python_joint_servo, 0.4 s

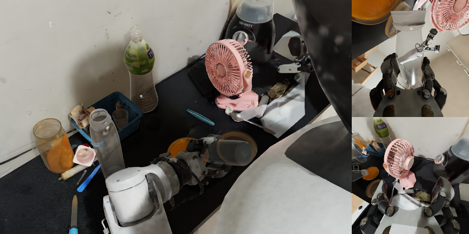R joints -111 -62 147 -118 -17 -43 54, 352 -446 182, 88 37 -28, 37 -93 -4, 120. L joints 81 -95 -68 -102 -1 54 -68, 283 -130 103, -9 -98 -20, 64 -21 74, 59. Camera 32 237 717, 49 -44 -75, -67 -74 0
right.servo_j([-1.936, -1.078, 2.558, -2.061, -0.298, -0.747, 0.951])
right.gripper.move(0.120)
left.servo_j([1.410, -1.658, -1.186, -1.776, -0.020, 0.941, -1.183])
left.gripper.move(0.059)

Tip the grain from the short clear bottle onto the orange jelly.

left.servo_j([1.463, -1.559, -1.209, -1.951, -0.016, 0.921, -1.215])
left.gripper.move(0.019)
